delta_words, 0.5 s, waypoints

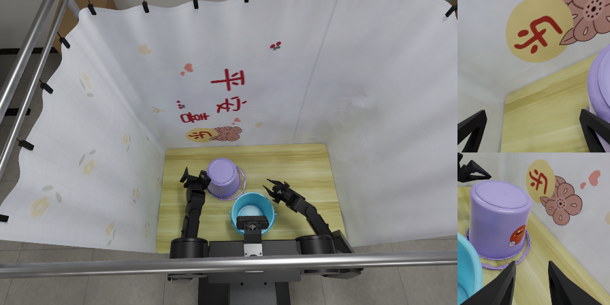R 162 1117 337, -71 31 63, 56 -30 77, 33. L -191 1145 410, -12 36 93, 87 49 -8, 93. Camera 1345, -2 91 41, 100 2 0

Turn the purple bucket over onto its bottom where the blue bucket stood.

R left 16 down 50 away 85 tipaway 26 ccw 9 tipright 3 close 22 L right 14 down 37 near 34 cw 7 tipleft 25 close 21
